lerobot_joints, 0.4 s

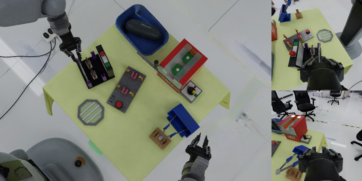R joints 21 19 -76 96 89 -24 4, 619 -336 192, 70 25 -67, 34 -94 -1, 22. L joints -39 -46 119 -70 -58 -25 62, 479 244 115, -18 -53 -83, -95 32 0, 13. Camera 361 -228 1448, 15 16 -98, 72 -69 0
{"right_j1.pos": 20.8, "right_j2.pos": 18.9, "right_j3.pos": -76.3, "right_j4.pos": 95.9, "right_j5.pos": 89.3, "right_j6.pos": -23.8, "right_j7.pos": 4.1, "right_grip.pos": 21, "left_j1.pos": -38.7, "left_j2.pos": -46.2, "left_j3.pos": 119.2, "left_j4.pos": -69.6, "left_j5.pos": -57.9, "left_j6.pos": -25.0, "left_j7.pos": 61.6, "left_grip.pos": 13}

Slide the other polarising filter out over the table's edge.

{"right_j1.pos": 20.8, "right_j2.pos": 18.9, "right_j3.pos": -76.3, "right_j4.pos": 95.9, "right_j5.pos": 89.3, "right_j6.pos": -23.8, "right_j7.pos": 4.1, "right_grip.pos": 22, "left_j1.pos": -41.0, "left_j2.pos": -45.2, "left_j3.pos": 119.2, "left_j4.pos": -68.8, "left_j5.pos": -58.5, "left_j6.pos": -25.4, "left_j7.pos": 65.1, "left_grip.pos": 14}
